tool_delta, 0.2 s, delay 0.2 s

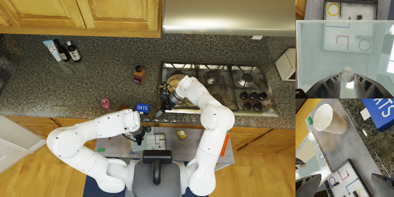R 60 1044 505, -58 77 -26, 42 56 71, 61. L -49 1093 353, 19 98 1, 9 -1 -100, 16. Camera 1172, -1 86 51, 100 1 0

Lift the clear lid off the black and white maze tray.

R537480528513505510499 L465497466500501499484
